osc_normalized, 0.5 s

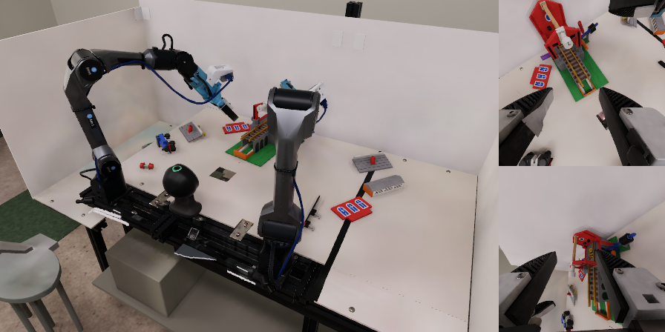R 478 -98 347, 82 48 -31, 3 -57 -82, 70. L 358 79 319, 50 -36 -79, -60 -80 -2, 79. Camera -543 -509 840, 71 40 -57, 49 -87 0

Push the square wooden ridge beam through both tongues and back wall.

[0.012, -0.347, 0.137, -0.253, -0.060, -0.195, -0.49, 0.103, -0.144, -0.214, 0.004, 0.070, 0.362, -0.71]
